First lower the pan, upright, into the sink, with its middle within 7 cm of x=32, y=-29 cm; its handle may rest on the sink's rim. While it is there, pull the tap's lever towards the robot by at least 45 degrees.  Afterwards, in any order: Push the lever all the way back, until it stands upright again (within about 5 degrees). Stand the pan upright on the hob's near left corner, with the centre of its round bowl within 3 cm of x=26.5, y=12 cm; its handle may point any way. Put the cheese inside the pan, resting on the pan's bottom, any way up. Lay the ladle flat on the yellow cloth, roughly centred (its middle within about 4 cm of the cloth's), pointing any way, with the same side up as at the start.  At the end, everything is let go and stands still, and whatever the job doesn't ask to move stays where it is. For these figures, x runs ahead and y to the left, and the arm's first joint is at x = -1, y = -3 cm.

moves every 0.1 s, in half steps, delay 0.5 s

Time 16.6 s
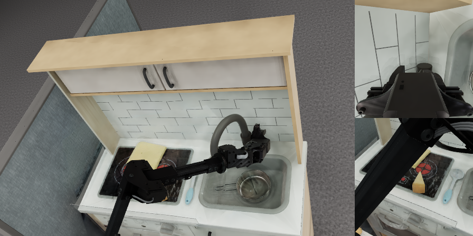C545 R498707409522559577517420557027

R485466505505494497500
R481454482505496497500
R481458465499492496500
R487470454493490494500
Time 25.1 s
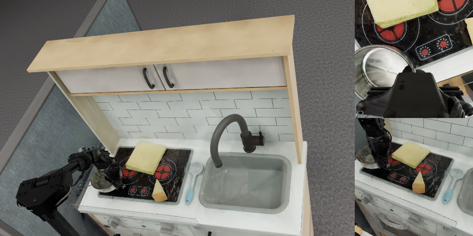C545 R387713392494600505423492564005

R498506500500500502518
R498506498
R498506498
R498506498
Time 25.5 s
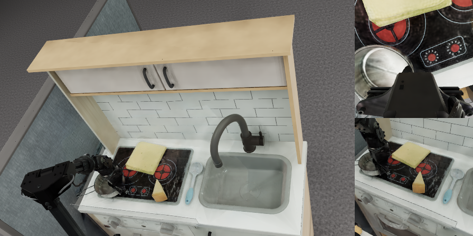C545 R387721393494600505423492564008

R500506500
hold
hold
hold
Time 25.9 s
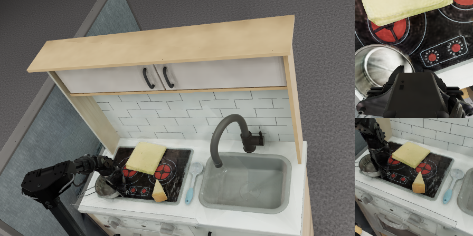C545 R386721393494600505423492564029

hold
R502472502500500498500
R503442505502500498500
R507426507505486497500
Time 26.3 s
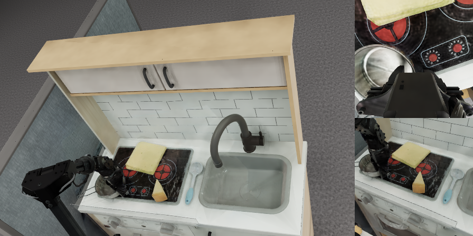C545 R386722393493600505423492564029

R511424508505472497500
R537450491500462498522
R561470480498458498522
R596486473496456497512
R612496470498448498500
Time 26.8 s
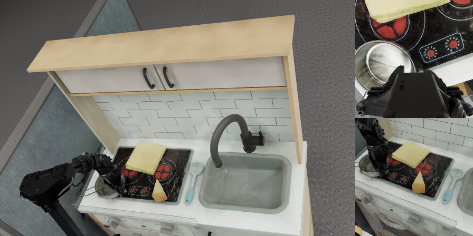C545 R386717392493600504422493562029

R610514472499454496500
R599526476499458494500
R572526480497468495500
R552524484496480497500
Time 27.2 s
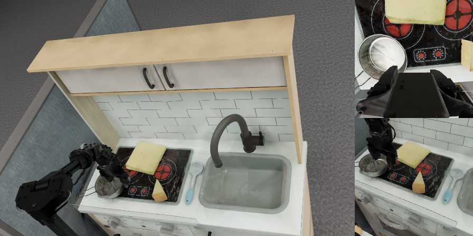C545 R396708390496600502404495526050

R527514489498490498500
R513506495
R506500499
R506498499
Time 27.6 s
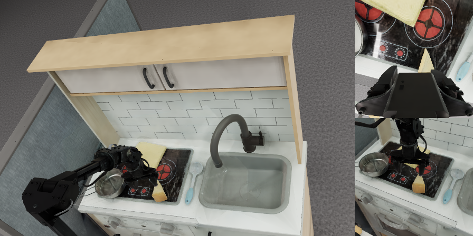C545 R415711385498600500400498493050

R507498497
R506498499
hold
hold
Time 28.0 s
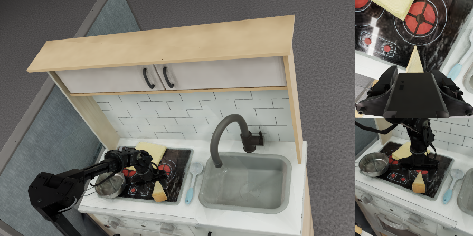C545 R418713384499600500401499488050

hold
R500520498500502502500
R498540500
R496548499
R495544497
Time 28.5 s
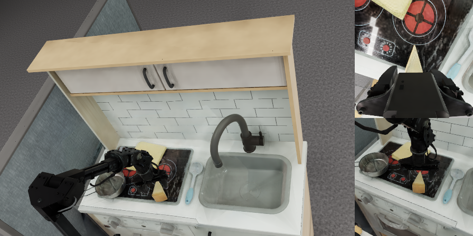C545 R418713384499600500401499488050

R496526497500502502494
R496510499500502502494
R496500501502502502488
R496500501500500502488
R498500500500500500488
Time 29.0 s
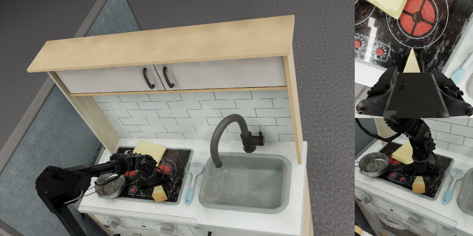C545 R419721384500600500401500488050

R498500502502500500488
R498500502500500500488
R498500500500500500488
R498500500500500500494
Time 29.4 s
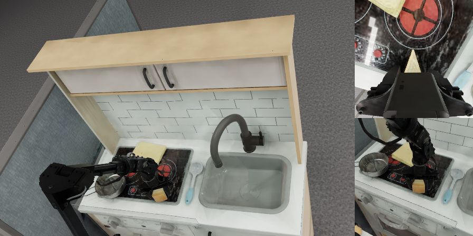C545 R418722384499600500401499489039

R498500500500500500494
R502476502500500500494
R505448505500500498504
R505440505
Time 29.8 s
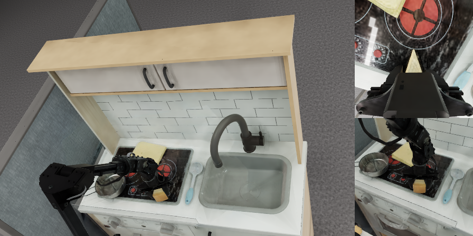C545 R418722384499600500401499489034

R505440507
R504466503
R503484505
R502494500
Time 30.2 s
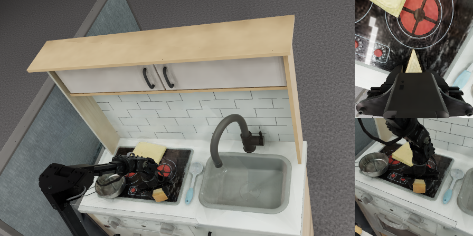C545 R418721384499600499401499489034

R502494500
R502494502
R504496501
R502496500
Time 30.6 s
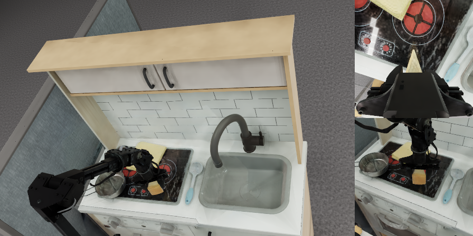C545 R418712384499600500401499488034

hold
hold
hold
hold
R476498509500502500500
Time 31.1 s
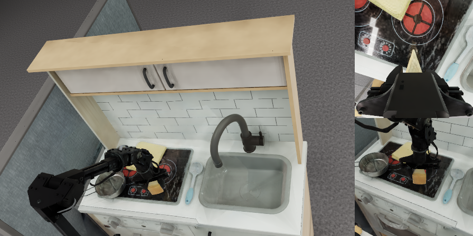C545 R419712384499600500401499488034

R451494518502504498500
R419494528500504500500
R397496534498506500500
R384496535498504500500
R380492536498504500500
R384496535498504500500
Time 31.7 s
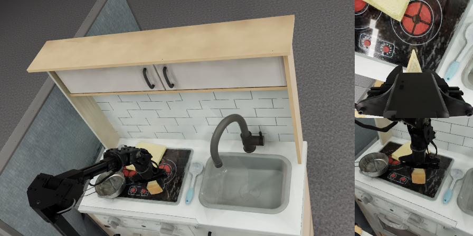C545 R415711386500600500400500493034

R391500533498504500500
R424526523500500500500
R451550518502498500500
R477562501
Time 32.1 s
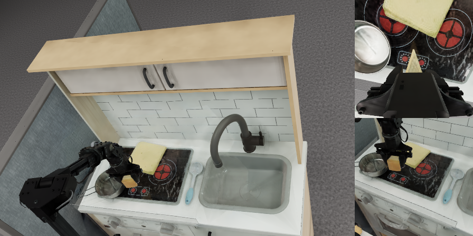C545 R394708393499600501400499504034

R490564490496498501500
R496550491
R498540491
R497522495500498500514
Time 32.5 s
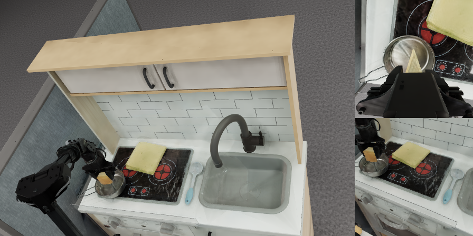C545 R379710398499600500400499507034

R495512495500498500511
R495508497498498502506
R495506495
R497506495
